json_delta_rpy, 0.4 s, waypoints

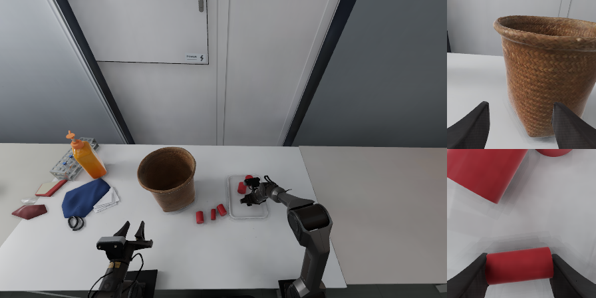R 388 -182 25, 25 12 -96, 29 -96 -4, 50. L 191 297 212, 99 0 -15, 1 -100 4, 53. Camera -59 -5 897, 68 -2 -73, 0 -100 3

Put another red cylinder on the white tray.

{"right": {"position": {"x": 0.1, "y": 1.8, "z": 0.2}, "rotation": {"roll": -0.1, "pitch": 0.0, "yaw": 0.1}, "grip": 0.61}, "left": {"position": {"x": 0.2, "y": 1.1, "z": 0.9}, "rotation": {"roll": -0.5, "pitch": 0.6, "yaw": -0.1}, "grip": 0.54}}
